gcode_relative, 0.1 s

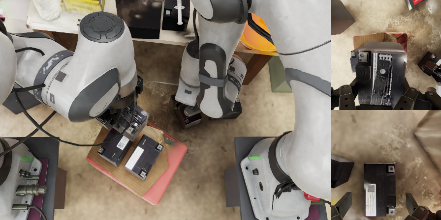R 243 -164 121, -13 -5 -99, -36 93 0, 88. L 123 50 424, -11 -5 -99, 80 -60 -6, 68. Camera -108 6 1216, 29 -7 -95, -2 -100 7

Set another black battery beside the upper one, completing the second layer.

T1 G91 G1 X0.0 Y0.2 Z0.3 A0.0 B0.0 C0.0 S88.4
T2 G91 G1 X-5.5 Y-2.5 Z-1.9 A-0.1 B0.0 C0.3 S27.8
